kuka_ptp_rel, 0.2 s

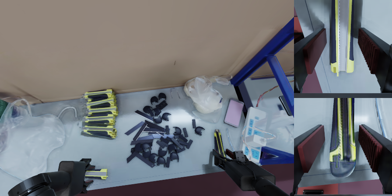R joints -40 38 33 -119 48 81 84, 459 -284 24, 41 1 -91, 1 -100 0, 47. L joints 48 98 -75 -96 -21 125 -143, 389 248 19, 0 0 -100, 100 -3 0, 45. Camera 435 17 723, 36 0 -93, -2 -100 -1

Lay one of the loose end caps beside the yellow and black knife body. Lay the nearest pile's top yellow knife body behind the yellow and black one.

R: PTP_REL {A1 3.05, A2 -3.46, A3 0.95, A4 -0.78, A5 5.95, A6 -1.78, A7 -8.60}
R: GRIP(48.5)
L: PTP_REL {A1 -3.71, A2 -1.11, A3 -0.70, A4 -0.41, A5 -3.18, A6 3.32, A7 -1.85}
L: GRIP(45.8)
